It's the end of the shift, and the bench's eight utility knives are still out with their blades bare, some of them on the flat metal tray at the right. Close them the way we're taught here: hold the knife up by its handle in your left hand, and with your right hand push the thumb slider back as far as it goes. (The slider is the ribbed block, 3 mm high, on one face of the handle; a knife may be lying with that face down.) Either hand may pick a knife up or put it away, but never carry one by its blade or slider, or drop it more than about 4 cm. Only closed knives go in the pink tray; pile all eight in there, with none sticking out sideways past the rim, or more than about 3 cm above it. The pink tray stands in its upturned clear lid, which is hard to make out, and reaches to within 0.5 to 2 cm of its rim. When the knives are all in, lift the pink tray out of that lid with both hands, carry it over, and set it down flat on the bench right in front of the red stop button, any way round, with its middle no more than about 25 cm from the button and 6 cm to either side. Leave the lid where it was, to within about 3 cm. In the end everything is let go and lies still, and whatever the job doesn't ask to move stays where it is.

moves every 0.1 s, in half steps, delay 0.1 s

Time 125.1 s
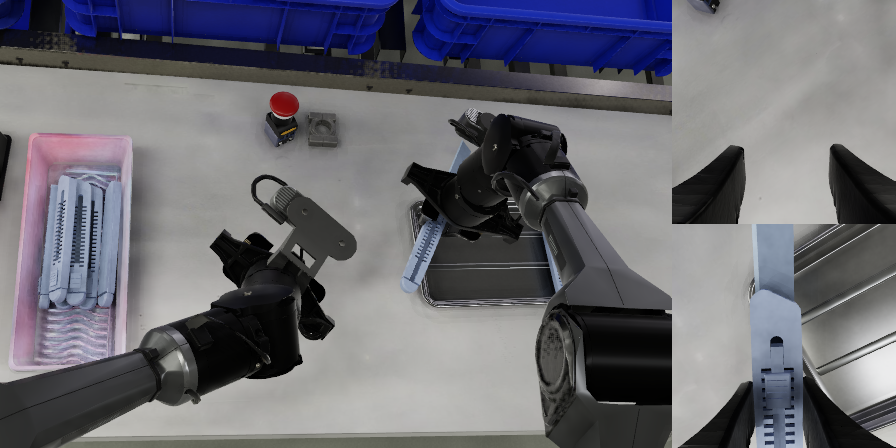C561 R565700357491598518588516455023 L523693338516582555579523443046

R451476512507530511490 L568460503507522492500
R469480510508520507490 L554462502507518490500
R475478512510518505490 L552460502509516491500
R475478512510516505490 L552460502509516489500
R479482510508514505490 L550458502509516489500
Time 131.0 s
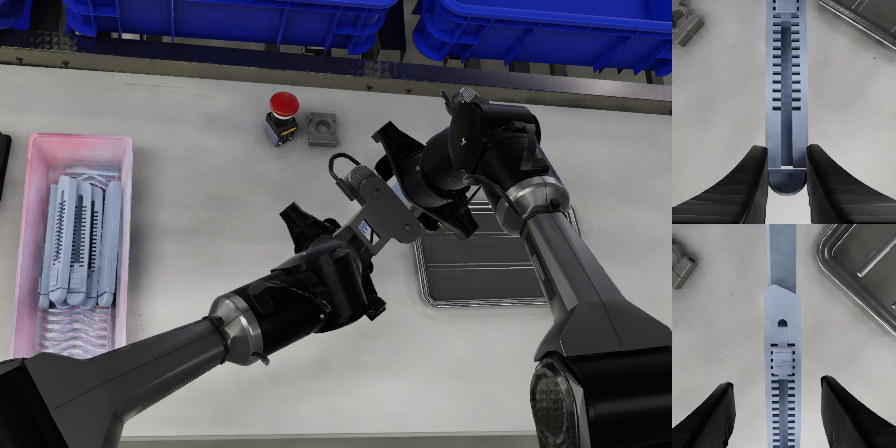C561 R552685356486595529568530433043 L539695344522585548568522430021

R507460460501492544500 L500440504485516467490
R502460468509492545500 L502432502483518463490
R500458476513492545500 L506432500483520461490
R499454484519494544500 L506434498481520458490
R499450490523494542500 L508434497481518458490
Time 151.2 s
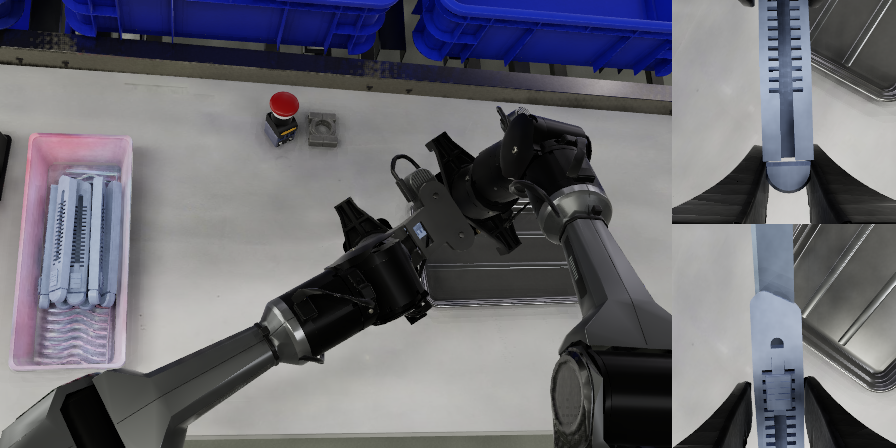C561 R566690357491595529558528424041 L553694342523586545558526422020

L500498504
L495498508
L495498508
L495498508
L497496508
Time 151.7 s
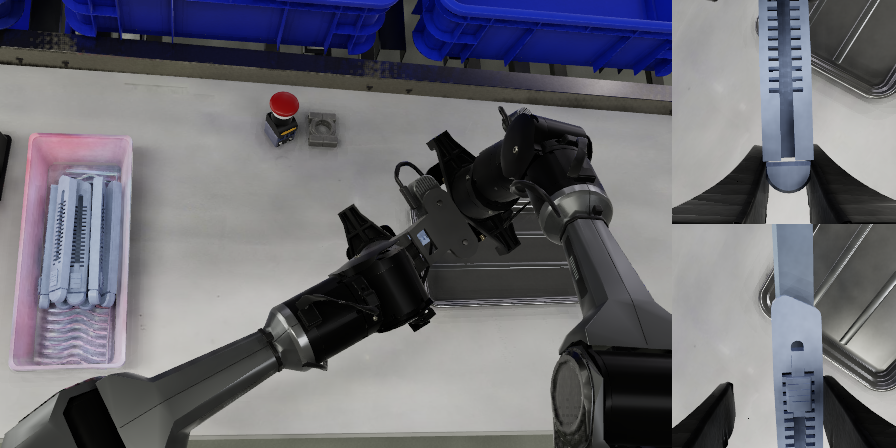C561 R566690357491595529558528424044 L553695342522586545558525422020

L497494508
R501472488 L500494506
R504442480500498502500 L500494506
R502448480 L500494504
R482454475501494512500 L488468503499502490490
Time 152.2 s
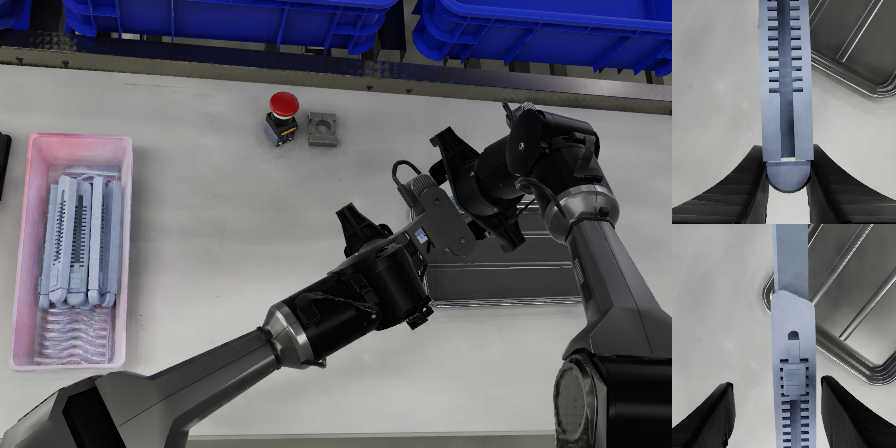C561 R566684356491595530559529425044 L552695342522586545558525423020

R462464471502488522500 L476442502496502478490
R462474473500488522500 L478442502496502478490
R454478474502486528500 L468444502490500471490
R446478474506484533500 L456458493482502471490
R438472473509482537500 L443466486476502468490
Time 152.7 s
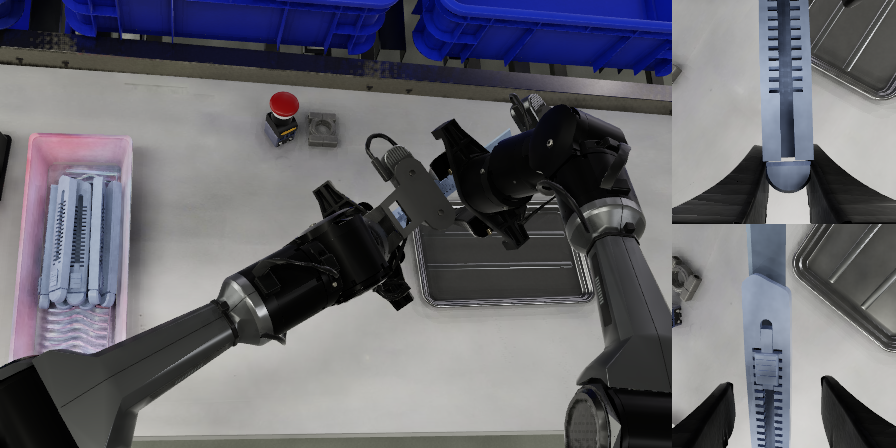C561 R560678353474591533560541432044 L545684343534585540560513421020

R434464477513482539500 L441462487475504466490
R435460481515482539500 L443460486475504466490
R437458485517484539500 L447460484473504464490
R439454489521486540500 L451466482473504466490
R438452491523488542500 L455468483473502466490
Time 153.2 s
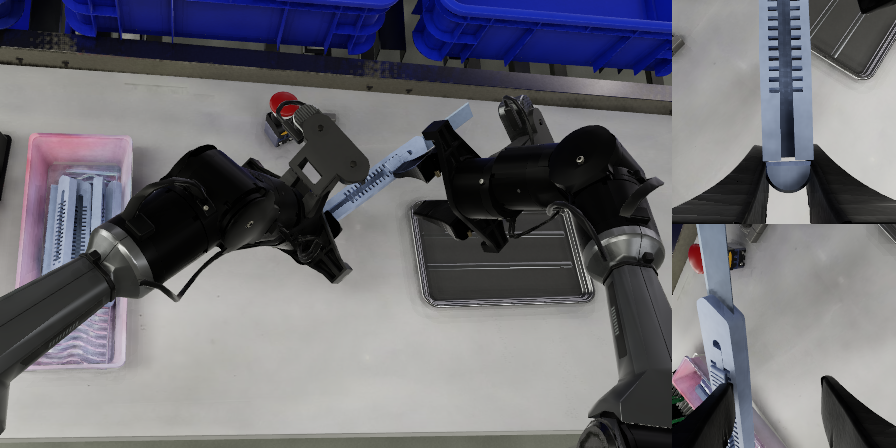C561 R549670350451578540556563446044 L529674342552582526559488420020

R444446498525490540487 L461472483474502468490
R448442504529494540487 L467478483476502470490
R455440509529496538493 L475484480476504472490
R461442509527498536500 L484490479476504476490
R469452508522500530500 L494496479477504480490
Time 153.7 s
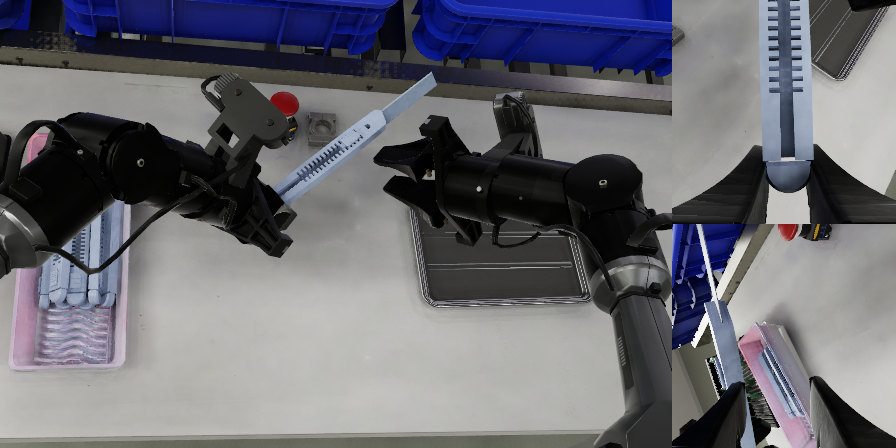C561 R541661351435557550544582464032 L517666341564574519556472422020

R478466504512500523500 L496498480477504482490
R484480501505500518500 L498498480477504482490
R486486497499500516500 L502500480479502482490
R486490495497500514500 L506500480479502482490
R486488497497498514500 L508500479479502482490
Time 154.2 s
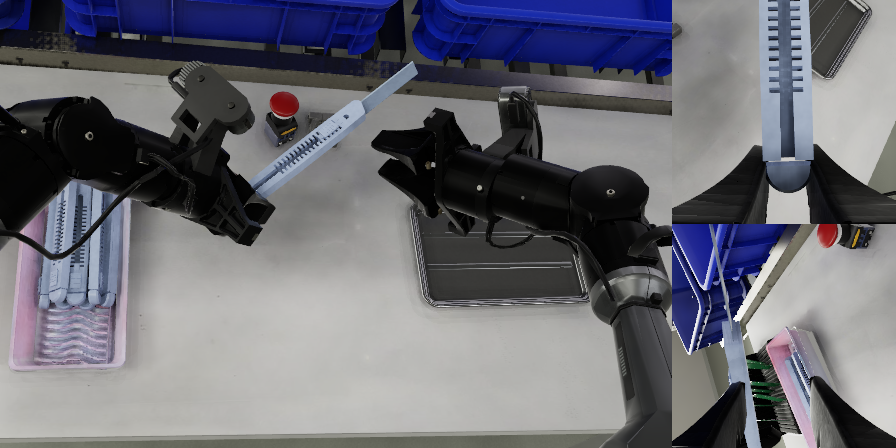C561 R540658352433551555540586469032 L513663341568571516554465423020

R486490497497498514500 L508500479479504482490
R486492495497498512500 L508500479479504482490
R488496495497498510500 L508500479479504482490
R492500495498498506500 L512502479479504484490
R494500498 L515504481481504486490
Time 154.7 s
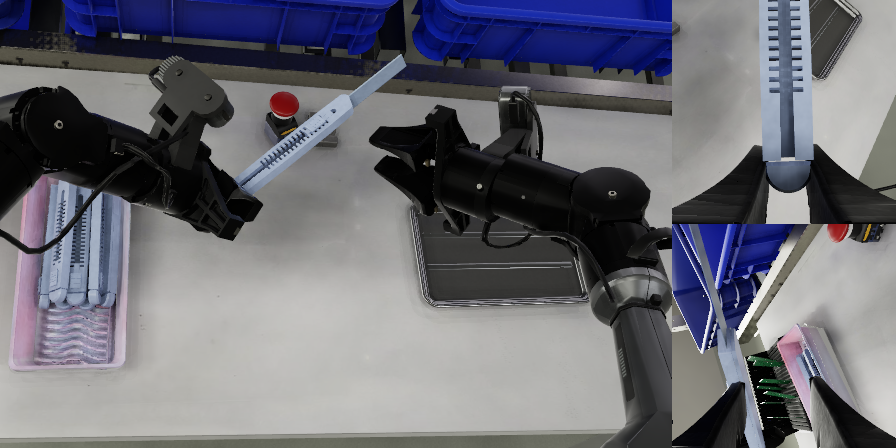C561 R539657352431548555536588468032 L510662341571569514552461424020

L519506481481504486490
L521506482483504487490
L523506482483504487490
L523506482483502487490
L521506484485502489490
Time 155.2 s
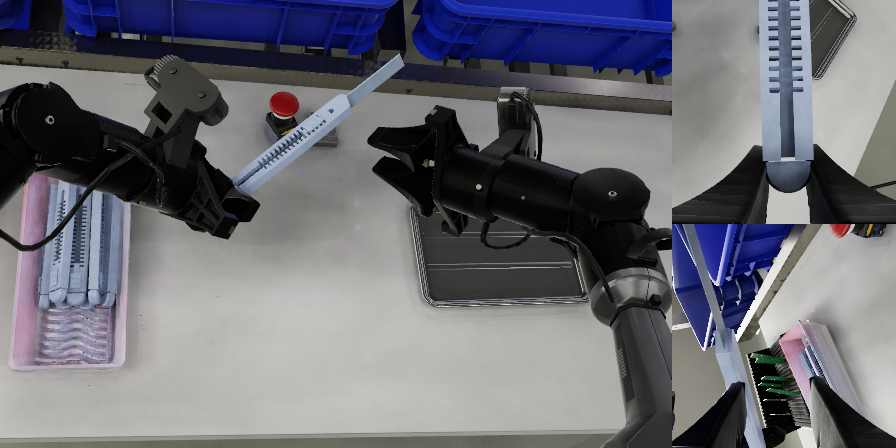C561 R539657352431547554535588468032 L510661340573568512551459424020

L517508489488502493490
L511508493492502495490
L506504496
L504498496
hold
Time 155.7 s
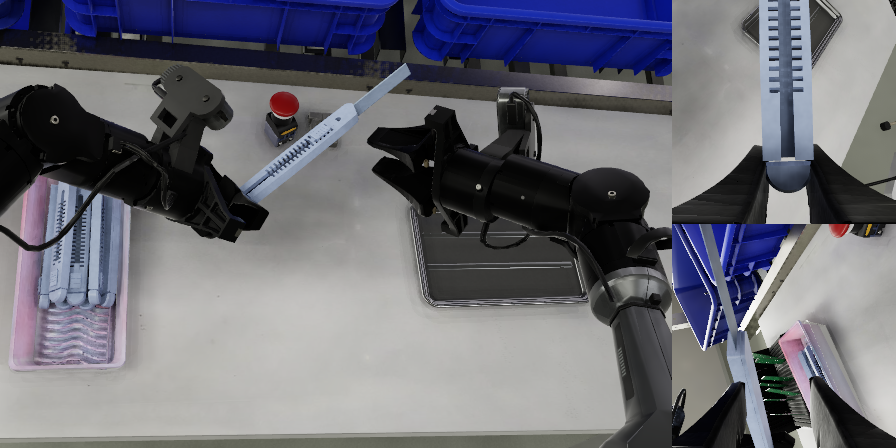C561 R539657352431547554535588468032 L512662339575565508549453427020

hold
hold
R491482511504494494500
R482462525509488489500
R486468521507490490500
R493482510502496494500
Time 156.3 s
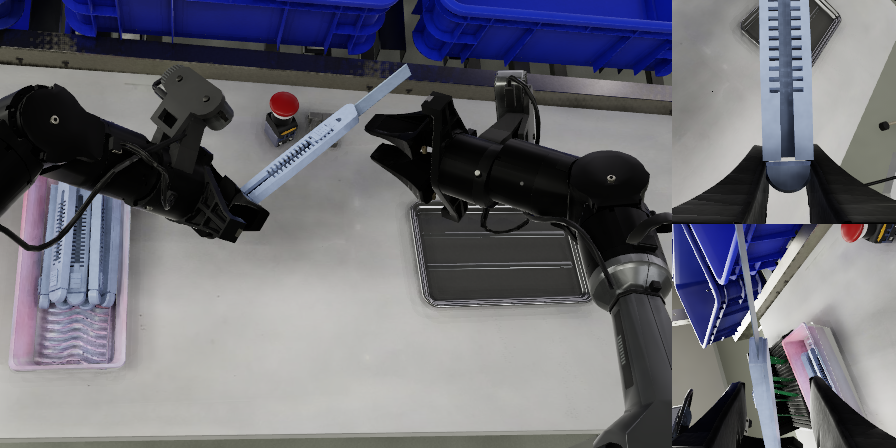C561 R537653354430547553538588472032 L512662339575565508549453427020

hold
R504500500
R504500502
R504500502
R504498502
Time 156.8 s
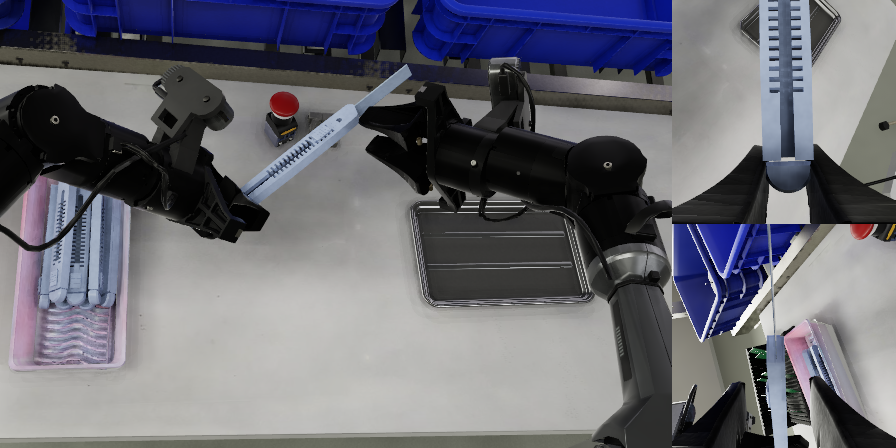C561 R536652354429548552540588473032 L512662339575565508549453427020

R504498502
R504498502
R502498502
R502498502
hold
R489506509
R479512514
R475516518
R483512515
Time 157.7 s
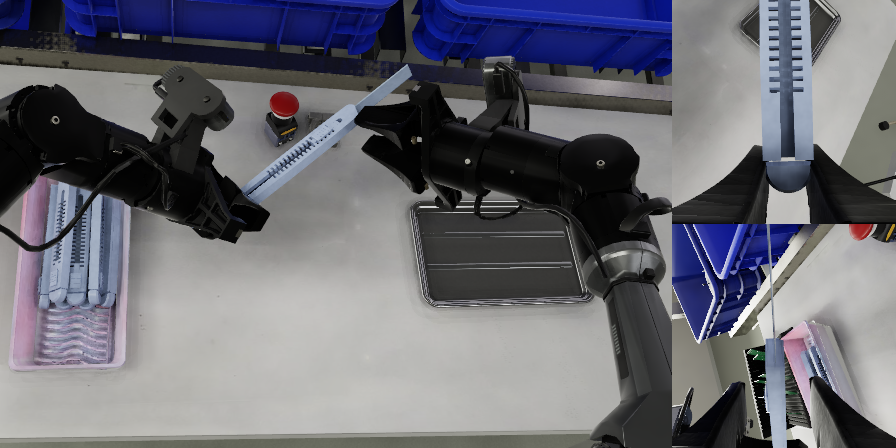C561 R534654356430549551541587472032 L512662339575565508549453427020

R485510515
R487506515
R485506515
R485506513
R485506513
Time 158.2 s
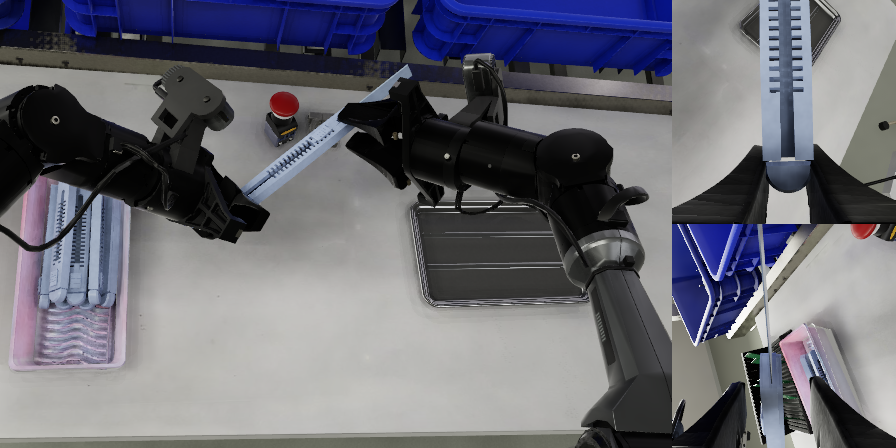C561 R532656358430550551541587472032 L512662339575565508549453427020

R485506513
R487504509
R493500508
R498498504
R498498504
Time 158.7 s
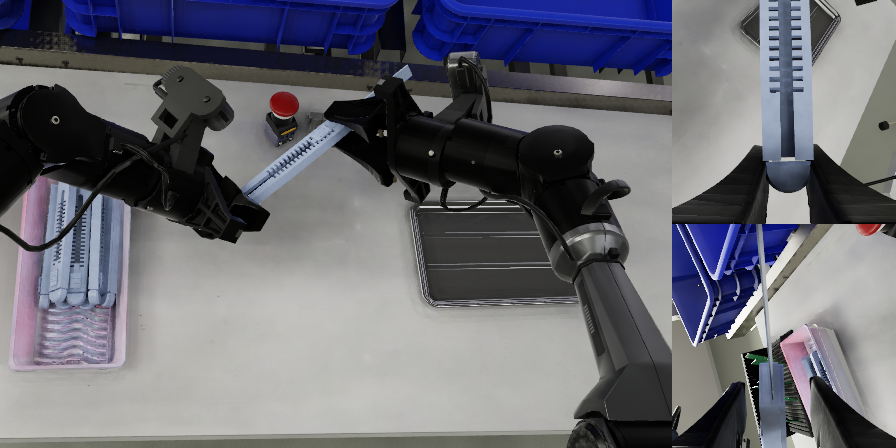C561 R529658359430550551541587472032 L512662339575565508549453427020

R498498502
R500498502
hold
hold
hold
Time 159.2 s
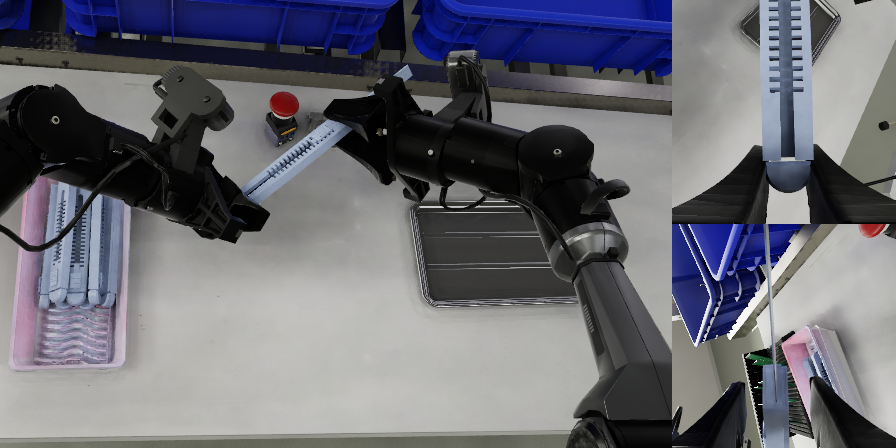C561 R529657359430549552540587473032 L512662339575565508549453427020

R500500500500500500468
R500500500500500500468
R500500500500500500482
R500500500500500500490
R500500500500500500490
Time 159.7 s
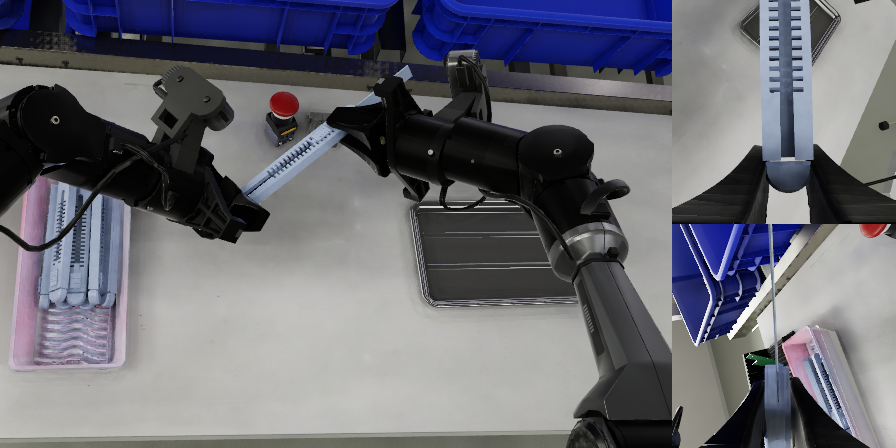C561 R529657359430549552540587473010 L512662339575565508549453427020

R500500500500500500490
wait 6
L500500500500500500521
L500500500500500500521
L500500500500500500517
hold
hold
hold
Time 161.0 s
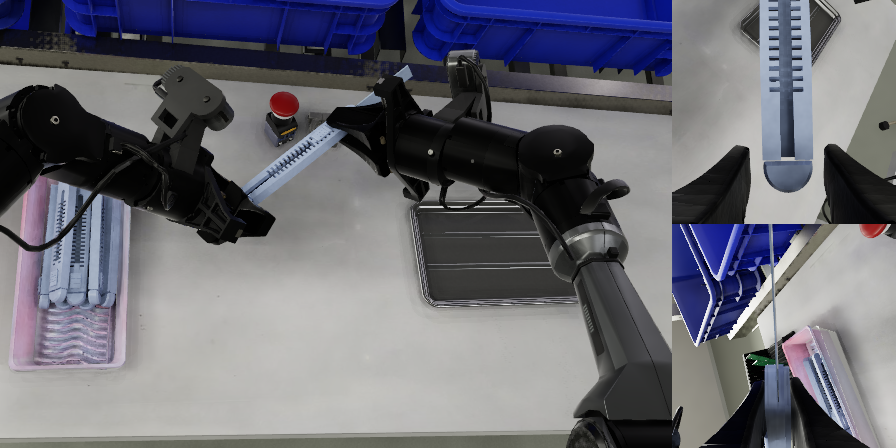C561 R529657359430549552540587473010 L512662339575565508549453427040

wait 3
L495482510502494494500
L491464517507488490500
L491468517507490490500
L493482517504490494500
L493498513502494498500
L495504510
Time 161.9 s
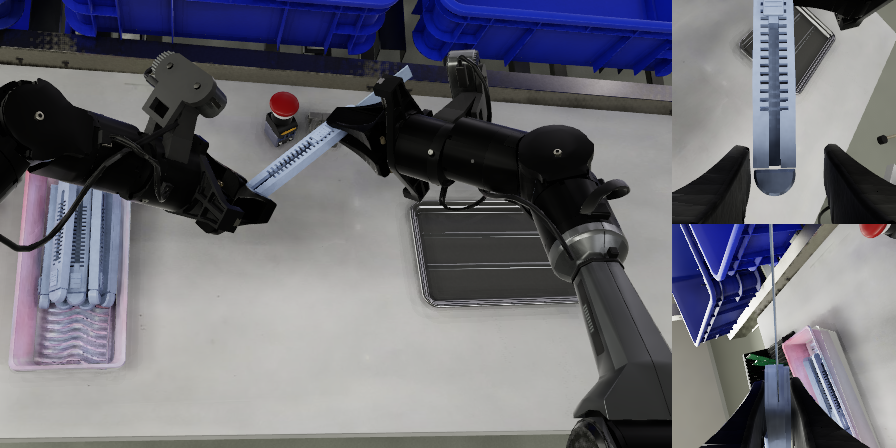C561 R529657359430549552540587473010 L511657340578562512549453427040

L495504510
L495504510
L495504510
L496502506
L498502504500498500460
L500502502500500500460
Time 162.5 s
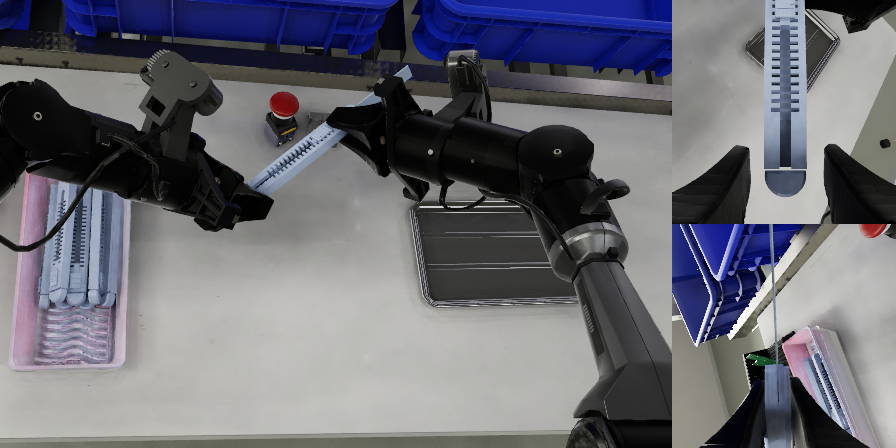C561 R529657359430549552540587473010 L510657341577562513550453428033

L500500500500500500475
L500500500500500500480
L500500500500500500480
L500500500500500500480
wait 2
R500500500500500500521
R500500500500500500521
R500500500500500500516
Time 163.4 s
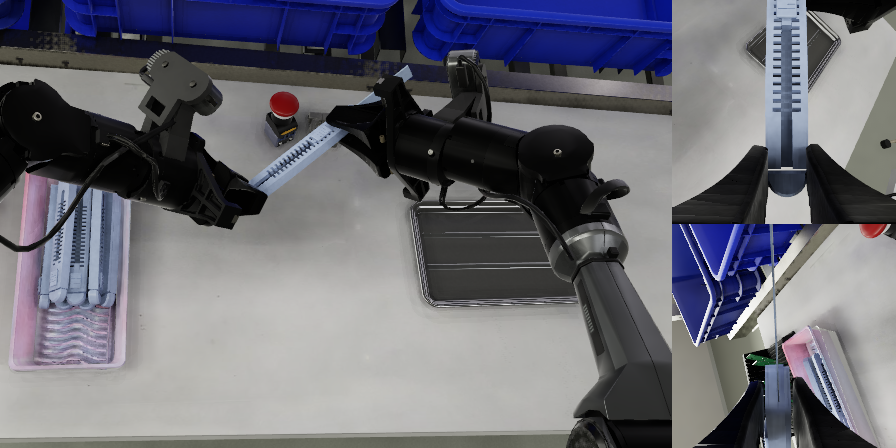C561 R529657359430549552540587473021 L510657341577562514550453428021

hold
hold
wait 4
R513492493
R523486486
R529482482
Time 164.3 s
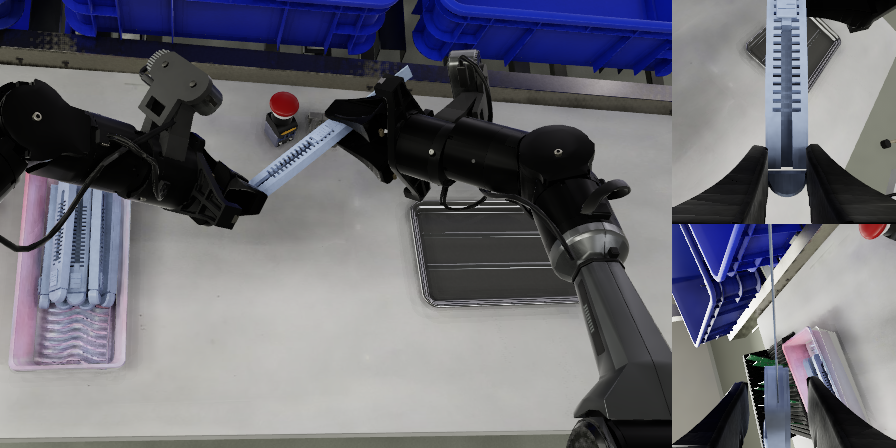C561 R530657360430548553540587473029 L510657341577562514550453428021

R520484479
R516490479
R514494479
R514494479
R514494479
